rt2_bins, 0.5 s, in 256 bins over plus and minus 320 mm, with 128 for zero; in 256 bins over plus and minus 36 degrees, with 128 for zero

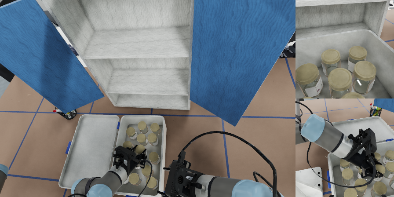R 219 -127 273, 15 70 -70, 98 -21 0, 72. L 372 14 76, 72 -27 -64, -34 -94 0, 47. Camera 149 -198 923, 51 20 -84, 10 -98 -18

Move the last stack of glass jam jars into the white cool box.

0 128 128 128 128 128 128 46 128 129 131 129 129 129 88
